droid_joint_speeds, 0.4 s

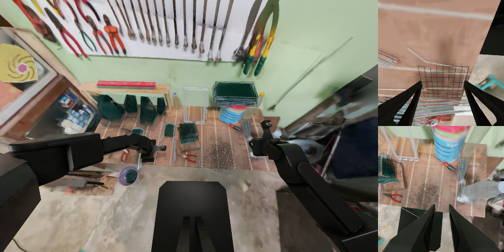R joints 14 34 15 -117 -26 -22 61, 417 -274 235, 53 4 -85, 8 -100 1, 29. L joints 35 -38 -87 67 22 -29 -36, 423 263 31, 2 0 -100, -100 -7 -2, 85. Torso joints 0. Base. Camera 218 23 733, 50 1 -86, 1 -100 -1

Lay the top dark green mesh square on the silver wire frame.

[0.00, 0.00, 0.00, 0.00, 0.00, 0.00, 0.00, 0.70, -0.01, 0.01, -0.01, -0.01, -0.01, 0.00, 0.00, 0.19, 0.000, 0.000, 0.000, 0.000]
